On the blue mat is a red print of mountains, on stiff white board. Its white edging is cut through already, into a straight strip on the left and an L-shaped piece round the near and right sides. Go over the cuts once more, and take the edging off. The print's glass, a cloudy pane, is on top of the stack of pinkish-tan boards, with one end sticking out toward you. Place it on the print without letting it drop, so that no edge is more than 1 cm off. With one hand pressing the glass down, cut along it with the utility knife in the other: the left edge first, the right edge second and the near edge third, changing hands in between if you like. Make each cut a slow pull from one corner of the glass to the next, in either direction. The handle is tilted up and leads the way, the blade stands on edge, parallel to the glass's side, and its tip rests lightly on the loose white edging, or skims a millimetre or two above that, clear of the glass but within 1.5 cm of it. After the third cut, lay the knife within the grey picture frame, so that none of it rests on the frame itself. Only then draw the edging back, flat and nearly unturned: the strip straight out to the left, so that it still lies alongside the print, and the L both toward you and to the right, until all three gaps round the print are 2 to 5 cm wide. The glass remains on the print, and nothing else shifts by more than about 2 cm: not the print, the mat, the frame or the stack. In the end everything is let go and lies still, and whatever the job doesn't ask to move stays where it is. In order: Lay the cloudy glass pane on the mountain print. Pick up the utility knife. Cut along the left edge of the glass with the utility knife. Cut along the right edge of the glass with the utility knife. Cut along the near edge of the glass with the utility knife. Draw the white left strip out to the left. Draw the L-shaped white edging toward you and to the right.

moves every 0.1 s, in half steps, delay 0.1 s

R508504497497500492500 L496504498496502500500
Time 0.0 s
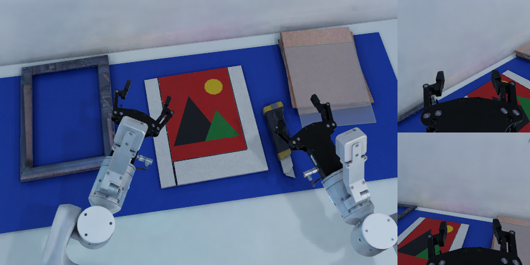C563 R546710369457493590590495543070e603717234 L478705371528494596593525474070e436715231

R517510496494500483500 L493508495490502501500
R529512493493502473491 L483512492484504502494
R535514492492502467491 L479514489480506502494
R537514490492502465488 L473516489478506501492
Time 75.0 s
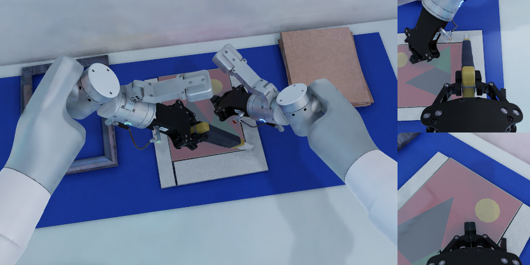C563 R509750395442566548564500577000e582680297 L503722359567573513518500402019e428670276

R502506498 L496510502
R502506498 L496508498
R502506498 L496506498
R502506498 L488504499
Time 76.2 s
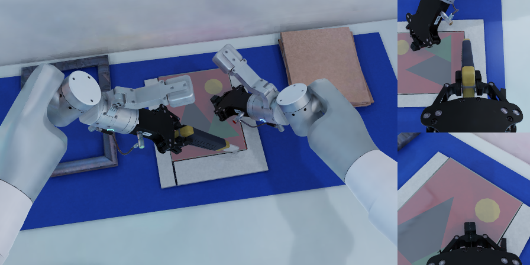C563 R509750395442566548564500577000e582680297 L495723357567573515520502402019e423669272

R502506498 L472502495
R502506498 L472504495
R502506498 L470504495
R502506498 L468504494e483486488
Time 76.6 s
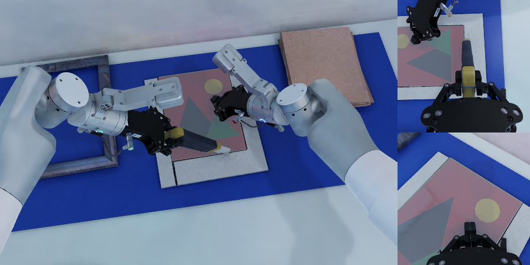C563 R509750395442566548564500577000e582680297 L491723356567573515520502402019e421668271

R502506498 L470504495e483484488
R502506498 L468504496
R502506498 L468502496
R502506498 L470502495
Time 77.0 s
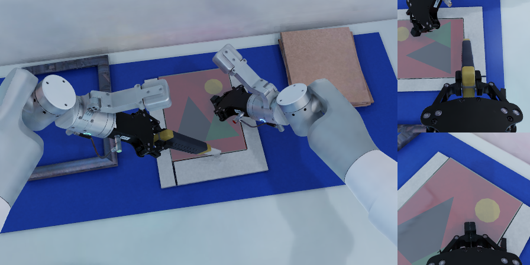C563 R509750395442566548564500577000e582680297 L486723355567573515520502402019e419666269

R502506498 L470502495
R502506498 L470502495500498502490
R502506498 L470502495
R502506498 L472500495
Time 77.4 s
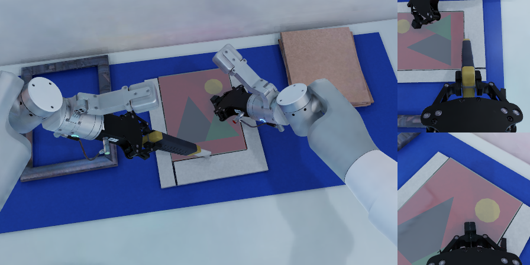C563 R509750395442566548564500577000e582680297 L481723354567573515521502402019e417665267

R502506498 L473500493500498502490e487482490
R502506498 L472500495e487480490
R502506498 L470500495
R502506498 L474500495500498504490
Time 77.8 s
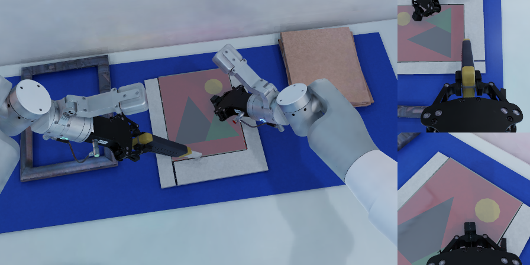C563 R509750395442566548564500577000e582680297 L476723353566573516521502402019e414663265

R502506498 L472500495
R502506498 L475500493
R502506498 L473500493
R502506498 L473502493500498502490
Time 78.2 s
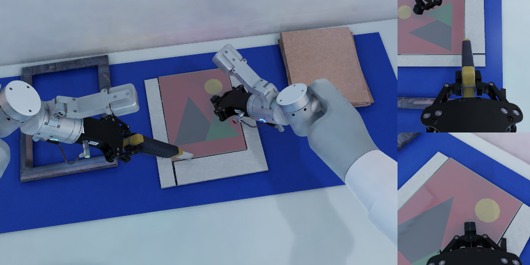C563 R509750395442566548564500577000e582680297 L472722352565574516522502403019e413662264

R502506498 L472502495e491482493
R502506498 L472500495500498504490e491480493
R502506498 L468500494
R502506498 L472500495
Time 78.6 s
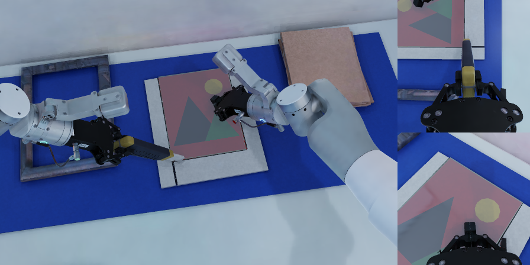C563 R509750395442566548564500577000e582680297 L468722351564575517523502403019e411660262

R502506498 L475502493
R502506498 L482502496
R502506498 L486498498500498502490
R502506498 L490494499
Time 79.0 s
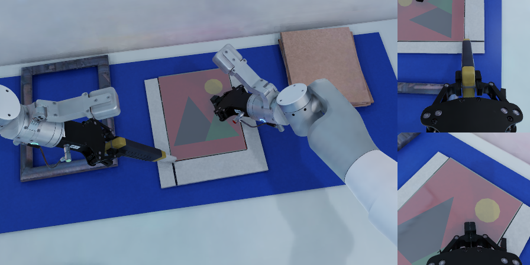C563 R509750395442566548564500577000e582680297 L465722351564575517523502403019e410659261

R502506498 L492484499e498478500
R502506498 L494478497e498474500
R502506498 L494484499
R502506498 L494494499
